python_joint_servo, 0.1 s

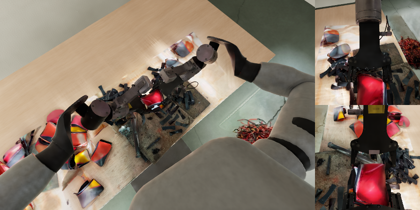R joints 13 62 -28 -106 26 11 59, 352 -137 153, 9 80 -60, 99 -5 9, 56. L joints -80 32 100 -102 -58 29 -22, 356 -91 154, 1 -70 -72, -100 5 -6, 51. Camera 132 19 834, 26 -19 -95, -59 -81 0
right.servo_j([0.220, 1.075, -0.486, -1.855, 0.461, 0.187, 1.031])
right.gripper.move(0.056)
left.servo_j([-1.389, 0.565, 1.754, -1.777, -1.016, 0.499, -0.382])
left.gripper.move(0.051)

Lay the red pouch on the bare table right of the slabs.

right.servo_j([0.221, 1.075, -0.486, -1.852, 0.458, 0.187, 1.033])
right.gripper.move(0.015)
left.servo_j([-1.391, 0.565, 1.757, -1.781, -1.012, 0.497, -0.376])
left.gripper.move(0.070)
